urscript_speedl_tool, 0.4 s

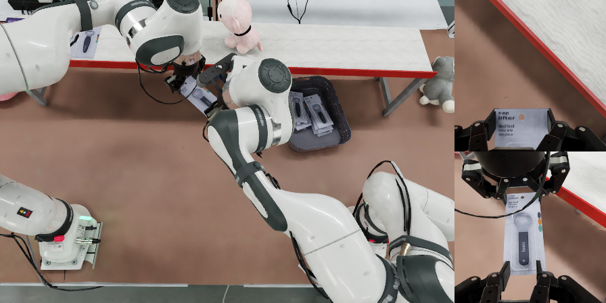R -19 730 462, -33 87 37, 74 0 67, 40. L -118 762 563, -10 99 13, 72 -2 70, 68. Camera 1075, 2 92 40, 100 -2 0

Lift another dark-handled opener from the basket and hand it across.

speedl(in_tool([-0.077, 0.107, 0.042, -0.12, 0.02, 0.27]), a=5) # right
rq_move(140) # right
speedl(in_tool([0.119, -0.010, -0.007, -0.06, 0.00, 0.22]), a=5) # left
rq_move(173) # left
